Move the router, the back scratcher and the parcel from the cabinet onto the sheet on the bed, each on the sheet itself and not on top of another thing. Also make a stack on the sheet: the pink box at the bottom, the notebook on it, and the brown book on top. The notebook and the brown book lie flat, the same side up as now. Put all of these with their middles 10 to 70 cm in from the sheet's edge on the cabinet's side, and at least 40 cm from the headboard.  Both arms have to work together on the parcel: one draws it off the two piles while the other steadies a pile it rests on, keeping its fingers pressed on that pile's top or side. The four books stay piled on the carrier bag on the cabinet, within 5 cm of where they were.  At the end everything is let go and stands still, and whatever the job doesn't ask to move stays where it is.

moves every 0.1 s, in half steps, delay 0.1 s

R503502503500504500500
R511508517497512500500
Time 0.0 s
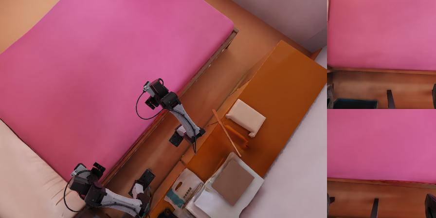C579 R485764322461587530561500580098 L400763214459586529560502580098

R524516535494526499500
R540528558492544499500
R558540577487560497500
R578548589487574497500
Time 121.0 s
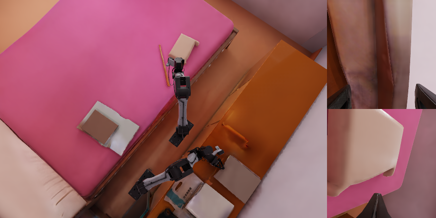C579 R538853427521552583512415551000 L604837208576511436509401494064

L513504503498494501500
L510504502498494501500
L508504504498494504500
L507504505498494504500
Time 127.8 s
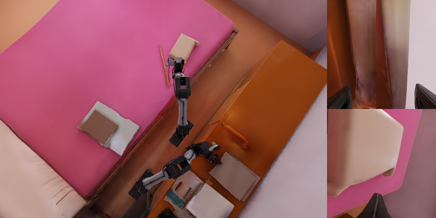C579 R538853427521552583512415551000 L599836216578511439510401495063

L514508489
L517516483
L516522484497498505500
L514526489496496508500
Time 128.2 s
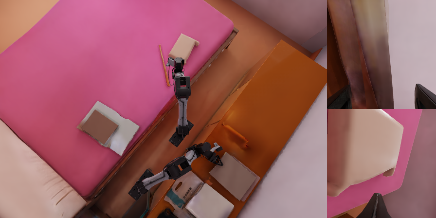C579 R538853427521552583512415551000 L601834214577510437506400492063

L513528494495494509500
L514526499495494509500
L514528499495494509500
L513530497495494509500
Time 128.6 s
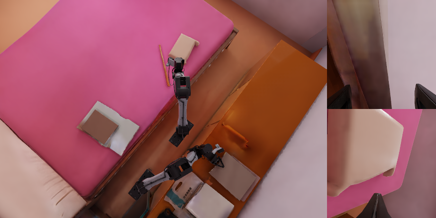C579 R538853427521552583512415551000 L603834212576509436506400492063

L513530497493492511500
L508530501493492511500
L505528503495492509500
L504526507496492508500
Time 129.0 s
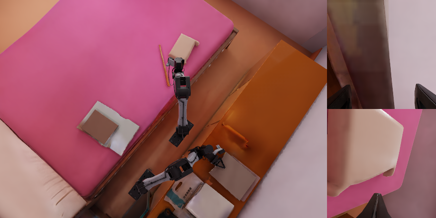C579 R538853427521552583512415551000 L604834210576510436506400493063

L502526509496494508500
L502526509496494508500
L504526507496494508500
L501524507496494508500
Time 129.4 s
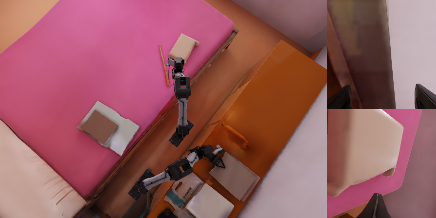C579 R538853427521552583512415551000 L605835211577510437507401493063

L499518506496496508500
L500508503497498505500
L500504503
hold
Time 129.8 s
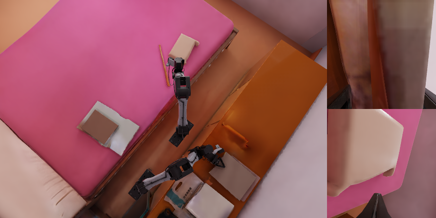C579 R538853427521552583512415551000 L605837211578511438510401494063

hold
hold
L500500500500500500460
L500498500500500500460
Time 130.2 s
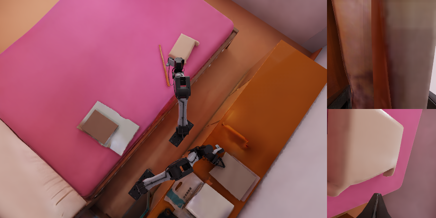C579 R538853427521552583512415551000 L605838211578512438511401495044

L500500500500500500460
L496506498500500503475
L496510498498500504477
L495514497499500506478
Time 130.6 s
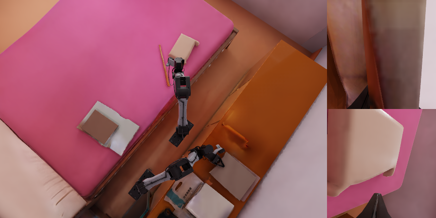C579 R538853427521552583512415551000 L605836211578510438508400494023

L496514498499500506478
L496514498
L496512498
L495512497
L495512497
L496510498
L494510499
L494504499498500501490
L496498501496500498490
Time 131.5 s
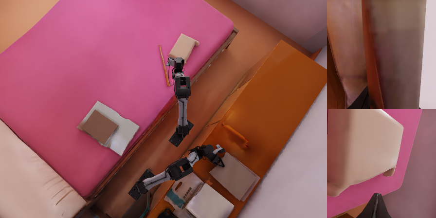C579 R538853427521552583512415551000 L605835211578510438508401494023

L497490500495500497490
L498482501492500494490
L498462504491500492490
L499446506488500492490
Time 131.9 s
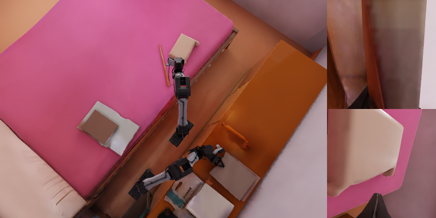C579 R538853427521552583512415551000 L605835211578510438508400494022

L498412510487500490490
L497374515487502487490
L495336519487502487490
L498340520490502485490
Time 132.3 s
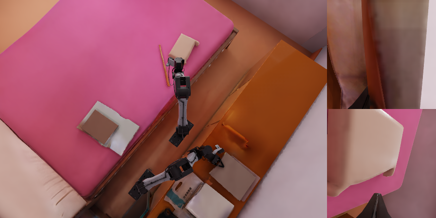C579 R538853427521552583512415551000 L604834211578508439510400498021

L502352519496502480490
L504326520500504472490
L504336517503504469490
L504340515505504468490
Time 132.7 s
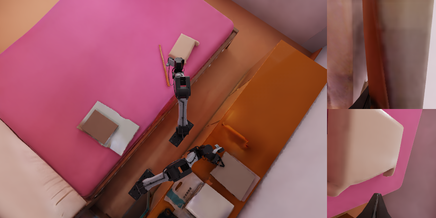C579 R538853427521552583512415551000 L603829212579509439516401506021

L505346512511504463490
L506350508513506459490
L506350508513506459490
L506352508513506459490
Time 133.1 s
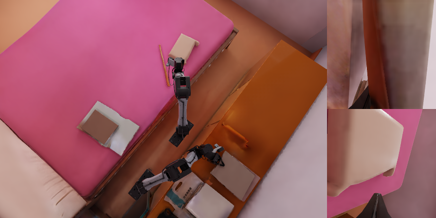C579 R538853427521552583512415551000 L603828213579510439519402510021

L507354505517506458490
L498322501519506453490
L500340497520506455490
L492336494518504459490
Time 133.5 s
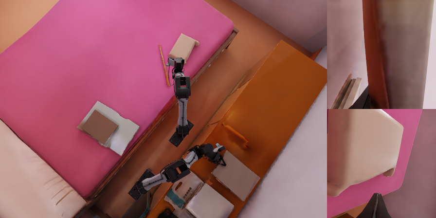C579 R538853427521552583512415551000 L603817215579506439516402511021

L477350485516502466490
L464358478512500474490
L450362468511500478490
L445366465510500481490
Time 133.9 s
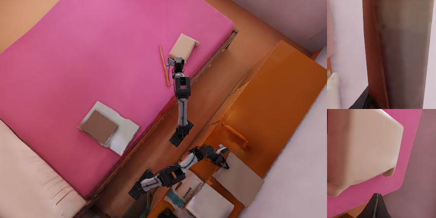C579 R538853427521552583512415551000 L598792211577501436507401508021

L441378463509498482490
L438390460507496486490
L434402458505496488490
L433410457505496488490
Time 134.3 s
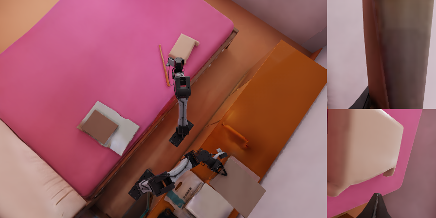C579 R538853427521552583512415551000 L587773204576499435504400506021

L428418453505496488490
L425424450505496488490
L429438455505494488490
L438448460505494488490
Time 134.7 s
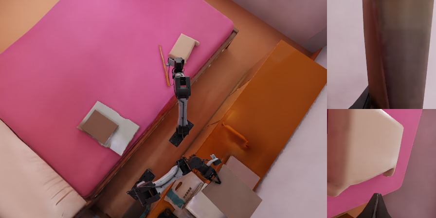C579 R538853427521552583512415551000 L574761197576499435504400506021

L450462468504494489490
L452472470504494492490
L450478468504494492490
L450478468504494492490
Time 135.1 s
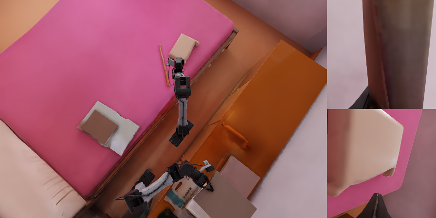C579 R538853427521552583512415551000 L562754190575498434503400506021

L449480467504494489490
L448484465504494489490
L452490467502494490490
L451496465504494492490
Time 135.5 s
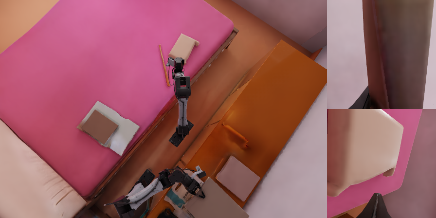C579 R538853427521552583512415551000 L550750183575498434502400505021

L449500467504494492490
L452504470504494492490
L461510475504494492490
L475512482504494492490
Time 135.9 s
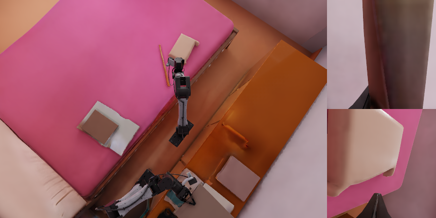C579 R538853427521552583512415551000 L537750175575498433501400505021

L485514489502492493490
L493512495502492493490
L499510498502492493490
L505506503504492492490
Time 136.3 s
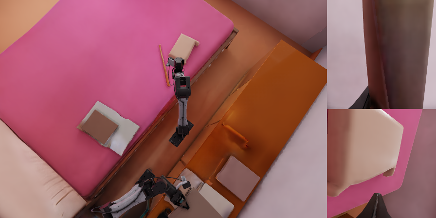C579 R538853427521552583512415551000 L529752170574498433502400505021

L509504505504492492490
L511504507502492490490
L511504507502492490490
L511504507502492490490
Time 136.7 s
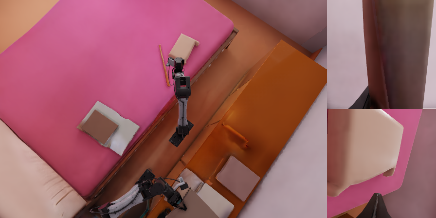C579 R538853427521552583512415551000 L527753168574498433502400506021

L511500507504492489490
L516496510504492489490
L520496512505492491490
L524496514504492492490
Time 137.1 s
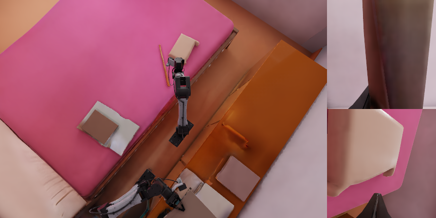C579 R538853427521552583512415551000 L525754167574497433502400506021

L526496515504492492490
L524494514505492488490
L524492514505492488490
L521490513507490486490
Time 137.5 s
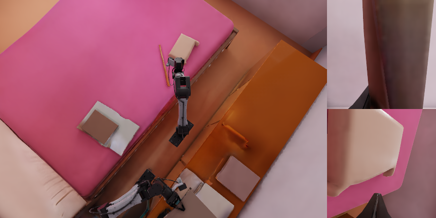C579 R538853427521552583512415551000 L526755167574498433504400507021

L517488512507492486490
L509484508509494485490
L503484503507498486490
L499486498505500488490
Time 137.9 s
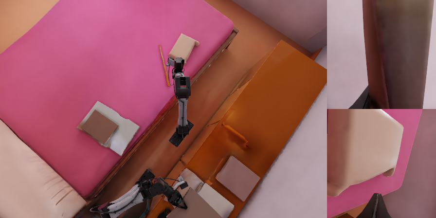C579 R538853427521552583512415551000 L528755169577498436503400507021

L497490497505502491490
L497492497503502495490
L499496498
hold
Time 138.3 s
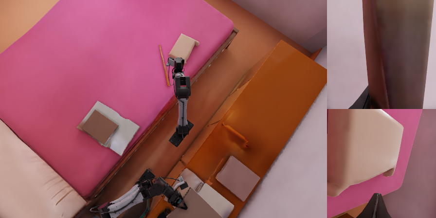C579 R538853427521552583512415551000 L528754169577496436498400504021

hold
hold
L498500501500500500490
L502500512500496500490
L505500525500488500490
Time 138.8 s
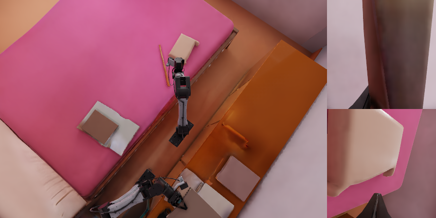C579 R538853427521552583512415551000 L528754169576496435498400504021

L509502539500482500490
L512502562500474500490
L514504579498466501490
L512506594498460501490
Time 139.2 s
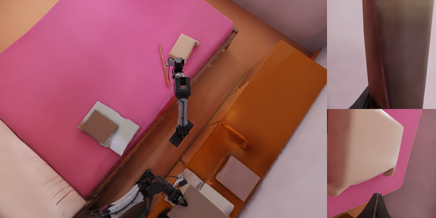C579 R538853427521552583512415551000 L529754175581496442497400504021

L507506603500456500490
L502506615502450499490
L493506630500444497490
L482508639499438498490
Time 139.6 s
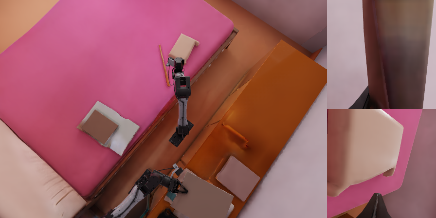C579 R538853427521552583512415551000 L530755191592496462497400503021

L469510648499436498490
L453512650499432498490
L435514654500430500490
L419512653500428500490
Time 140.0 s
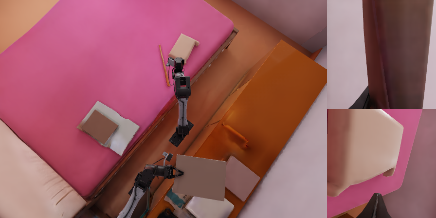C579 R538853427521552583512415551000 L523756218600496501496400503021

L399512648502426499490
L381510639502424499490
L364510628504424499490
L350510616504424499490
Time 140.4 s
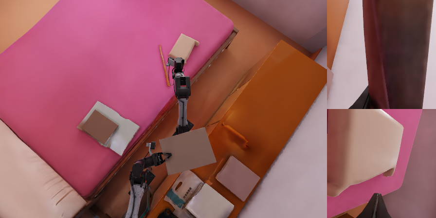C579 R538853427521552583512415551000 L507758239593496537495400502021

L336510599506422501490
L324510583504422502490
L317506560504422502490
L311506542505424503490
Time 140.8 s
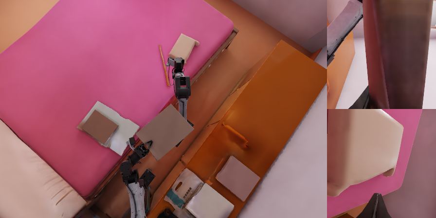C579 R538853427521552583512415551000 L480761255568497573495400501021

L310506522505426503490
L311508503505428503490
L315506484505430503490
L324504466507432505490
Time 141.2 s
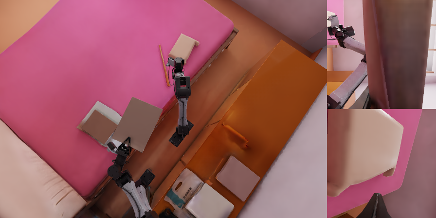C579 R538853427521552583512415551000 L444763258527498596494400499021

L334500450506434508490
L347498437506436508490
L359498427505440509490
L373498421504444507490
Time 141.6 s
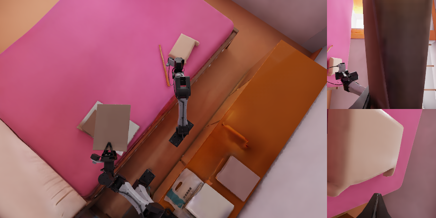C579 R538853427521552583512415551000 L417765249490498599495400498021

L387498420504448507490
L403496420502452509490
L417496421502458509490
L432494427502462509490
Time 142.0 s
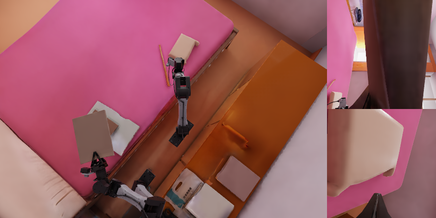C579 R538853427521552583512415551000 L400767236463499593495400497021

L444494435502468509490
L458492446500474510490
L470490457502480512490
L481488471502488512490
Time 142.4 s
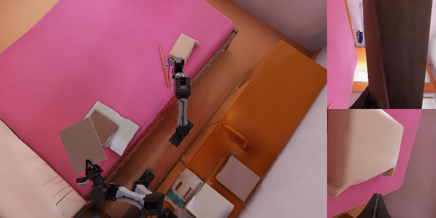C579 R538853427521552583512415551000 L392768228450499586495400496021

L492488484502494512490
L496486493500496510490
L501484494500498510490
L502484496500498510490
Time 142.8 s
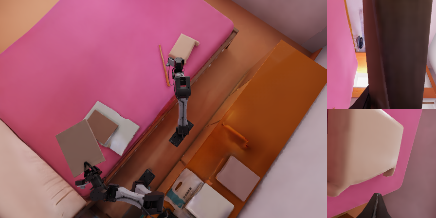C579 R538853427521552583512415551000 L390768225446499584496400496021

L502484496502498509490
L502484496502498509490
L502486496502498509490
L502488496502498509490
L500490497
L500492497
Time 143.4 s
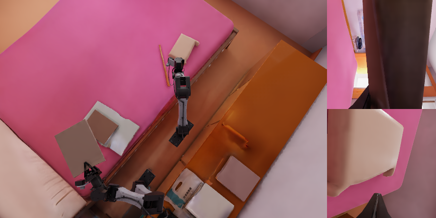C579 R538853427521552583512415551000 L390767225446497584500400496021

L502494499
hold
hold
hold
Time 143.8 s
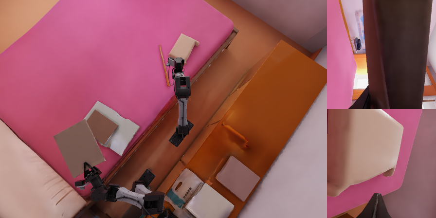C579 R538853427521552583512415551000 L390766225446496584502400496021

L497504500
L500504500
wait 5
R494500499500498500500
R472496497497494500500
R442490493496488501500
R406482487494482502500
R360468478491474502500
R324450466493466504500
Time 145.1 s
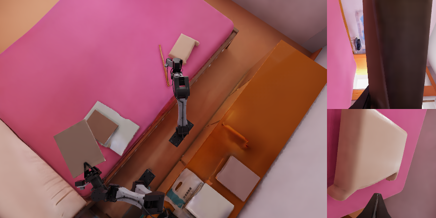C579 R531854425517555582509416554000 L390766225446496584501400496021

R303438453491462505500
R289436430488458505500
R281440404483454504500
R272446372478450502500
